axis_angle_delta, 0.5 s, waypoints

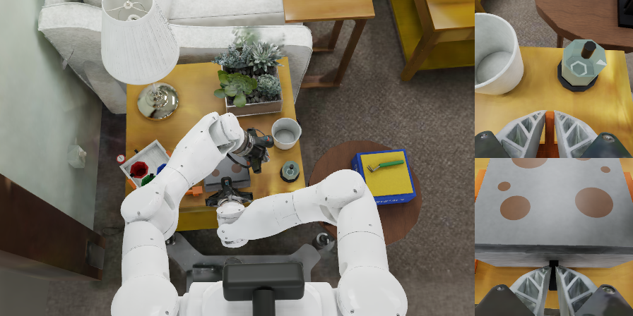R 393 57 40, 58 5 -82, 9 -100 0, 9. L 496 -72 69, 4 -50 -86, -100 -9 0, 8. Camera -11 26 1423, 35 0 -94, -4 -100 -1

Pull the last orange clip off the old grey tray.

right gripper: 0.0
left position: 0.3 0.0 0.2; rotation: 0.19 -0.96 0.22 0.3; gripper: 0.0
